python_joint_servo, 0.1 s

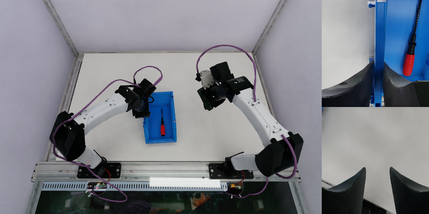R joints 20 77 72 -59 -7 -14, 262 -198 173, 37 26 -89, 58 -81 0, 35. L joints -42 88 67 -49 -11 -44, 245 93 99, 37 -8 -93, 5 -99 11, 9. Camera -178 4 939, 49 2 -87, 1 -100 -1
right.servo_j([0.354, 1.346, 1.260, -1.037, -0.119, -0.236])
right.gripper.move(0.035)
left.servo_j([-0.738, 1.543, 1.176, -0.862, -0.183, -0.772])
left.gripper.move(0.009)

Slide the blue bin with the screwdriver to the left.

right.gripper.move(0.036)
left.servo_j([-0.606, 1.451, 1.123, -0.829, -0.116, -0.623])
left.gripper.move(0.000)
